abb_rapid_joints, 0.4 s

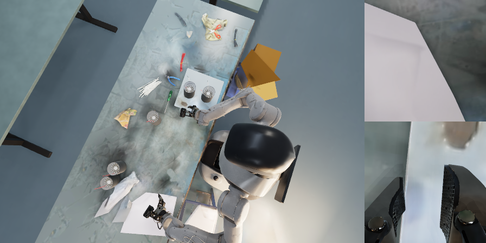R joints -69 -54 39 -101 -80 38 68, 398 -226 20, 52 -23 -82, 19 -91 37, 27. L joints 119 -43 -116 -98 39 -21 -26, 374 504 149, 75 -13 -65, -17 -98 0, 120. Camera 319 90 1424, 7 -14 -99, -92 -39 -1
T_ROB_R: MoveAbsJ [-68.6,-53.6,38.7,-101.2,-79.9,38.1,68.3], vmax, fine, tool0;
T_ROB_R: g_MoveTo 27.0;
T_ROB_L: MoveAbsJ [118.7,-42.7,-115.7,-98.5,39.4,-21.3,-26.5], vmax, fine, tool0;
T_ROB_L: g_MoveTo 119.8;

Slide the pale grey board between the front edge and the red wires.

T_ROB_R: MoveAbsJ [-68.7,-53.7,38.7,-100.6,-79.8,38.1,67.7], vmax, fine, tool0;
T_ROB_R: g_MoveTo 26.2;
T_ROB_L: g_MoveTo 120.6;
